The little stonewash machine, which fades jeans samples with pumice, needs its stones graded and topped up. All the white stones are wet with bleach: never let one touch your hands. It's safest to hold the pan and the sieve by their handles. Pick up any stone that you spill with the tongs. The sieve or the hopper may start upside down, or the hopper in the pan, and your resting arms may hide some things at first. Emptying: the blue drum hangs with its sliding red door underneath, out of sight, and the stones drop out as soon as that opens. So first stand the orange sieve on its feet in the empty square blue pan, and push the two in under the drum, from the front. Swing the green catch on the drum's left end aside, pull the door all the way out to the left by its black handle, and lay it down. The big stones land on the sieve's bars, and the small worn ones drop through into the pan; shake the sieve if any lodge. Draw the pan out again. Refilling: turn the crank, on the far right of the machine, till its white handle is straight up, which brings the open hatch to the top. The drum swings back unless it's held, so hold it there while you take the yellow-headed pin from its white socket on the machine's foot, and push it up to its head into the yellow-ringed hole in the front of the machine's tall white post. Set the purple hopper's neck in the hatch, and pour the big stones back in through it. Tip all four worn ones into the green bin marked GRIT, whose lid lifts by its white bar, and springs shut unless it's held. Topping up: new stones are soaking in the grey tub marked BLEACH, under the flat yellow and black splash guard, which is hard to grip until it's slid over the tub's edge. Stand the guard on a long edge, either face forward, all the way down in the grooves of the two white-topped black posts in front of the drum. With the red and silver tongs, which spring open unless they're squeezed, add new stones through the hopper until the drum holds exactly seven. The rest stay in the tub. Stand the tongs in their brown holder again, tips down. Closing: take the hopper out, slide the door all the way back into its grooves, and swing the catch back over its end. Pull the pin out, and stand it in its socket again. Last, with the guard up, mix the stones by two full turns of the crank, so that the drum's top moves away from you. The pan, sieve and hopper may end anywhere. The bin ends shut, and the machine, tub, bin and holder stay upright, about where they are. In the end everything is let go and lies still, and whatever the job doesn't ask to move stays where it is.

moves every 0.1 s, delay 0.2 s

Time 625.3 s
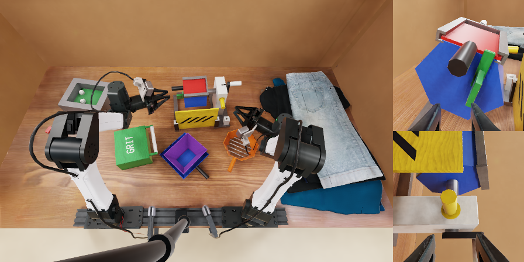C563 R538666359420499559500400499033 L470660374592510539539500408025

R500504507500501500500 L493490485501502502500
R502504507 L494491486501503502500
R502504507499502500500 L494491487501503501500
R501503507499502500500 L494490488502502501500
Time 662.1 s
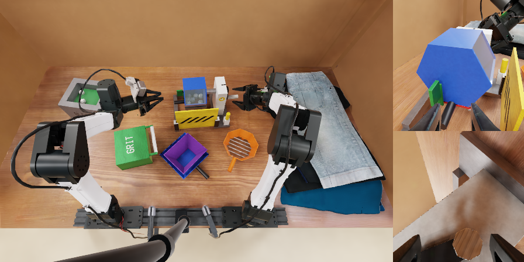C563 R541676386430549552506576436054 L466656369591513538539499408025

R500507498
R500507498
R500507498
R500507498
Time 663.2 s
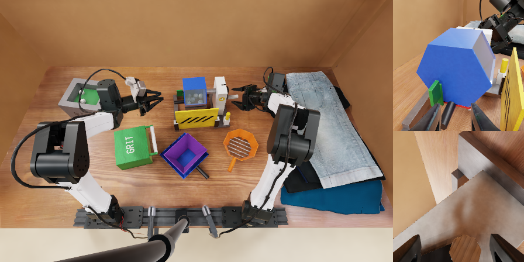C563 R540677386430549552506576435054 L466656369591513538539499408025

R500503498
R500502498
R500503498
R500503498
R500503498
R500503498
R500503498
R500502498
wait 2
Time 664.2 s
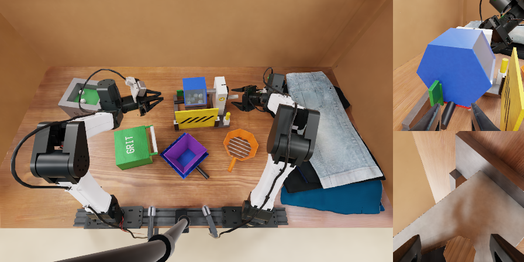C563 R540677386430550551506576435054 L466656369591513538539499408025

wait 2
R500500500500500500495
R500500500500501500495
R500499500500500500492
R500499500500500500492
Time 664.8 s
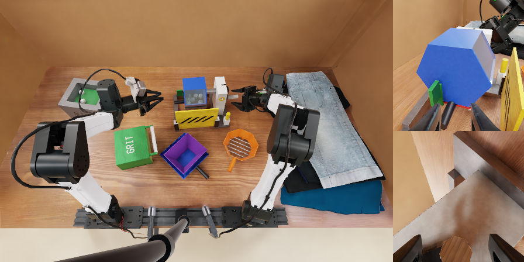C563 R540678386430550552506576435050 L466656369591513538539499408025

R500498500500500500492
R500498500500500500492
R500498500500500500492
R500498500500500500492
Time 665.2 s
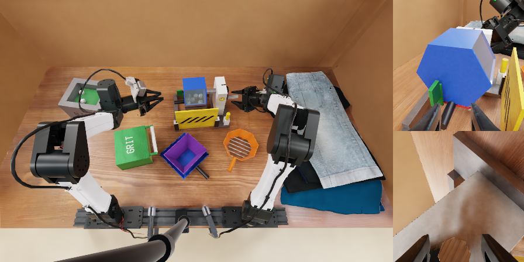C563 R540678386430550552505575435038 L466656369591513538539499408025

R500498500500500500492
R500498500500500500492
R500498500500500500492
R500498500500500500492
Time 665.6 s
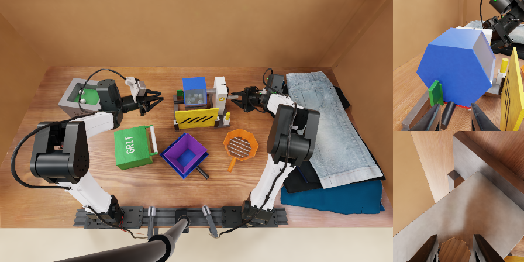C563 R540678386430550552505575435026 L466656369591513538539499408025

R500498501501500500492
R500499500501500500492
R500499500500500500492
R500499500500500500495
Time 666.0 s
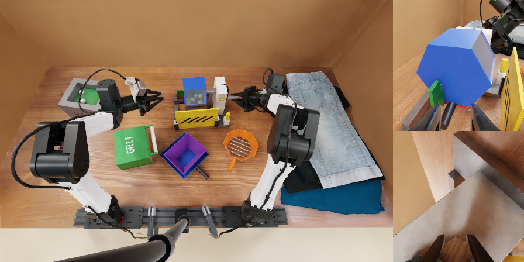C563 R540678386430550552505575435018 L466656369591513538539499408025

R500499500500500500495
R500499500500500500506
hold
hold
